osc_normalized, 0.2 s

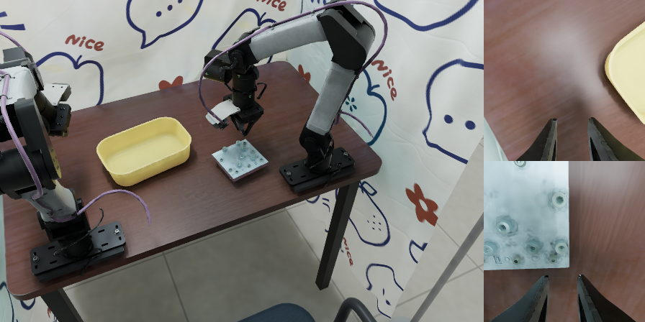R 161 -164 85, 1 2 -100, 99 15 2, 22. L 252 283 161, 38 -15 -91, -45 -89 -4, 24. Camera -623 190 828, 64 -29 -71, -41 -91 0

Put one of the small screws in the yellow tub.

[-0.001, -0.004, -0.001, -0.001, -0.008, -0.002, 0.54, -0.001, -0.007, -0.002, 0.007, 0.006, -0.007, 0.46]
